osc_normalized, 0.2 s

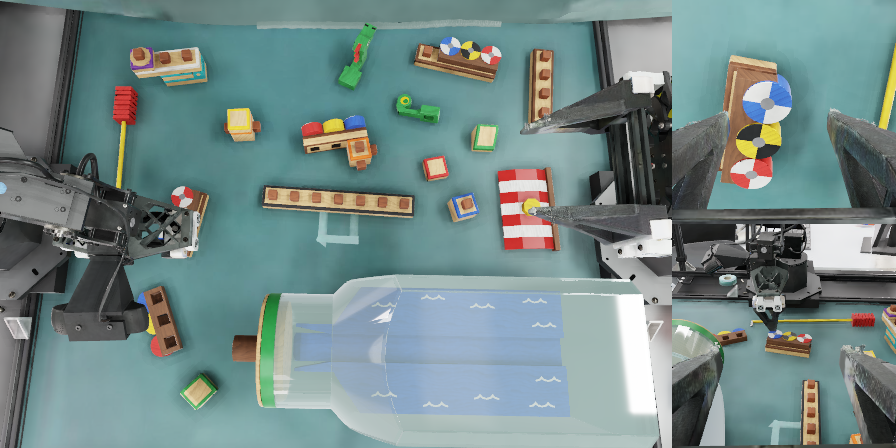R 2 -177 295, -1 100 -9, 100 1 4, 65. L -22 239 70, 2 3 -100, -1 100 3, 53. Camera -126 4 667, 21 -1 -98, 1 -100 1

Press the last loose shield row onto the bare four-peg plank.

[0.000, 0.000, 0.000, 0.000, 0.000, 0.000, -1.00, -0.182, 0.071, 0.013, 0.005, 0.004, 0.260, -0.71]
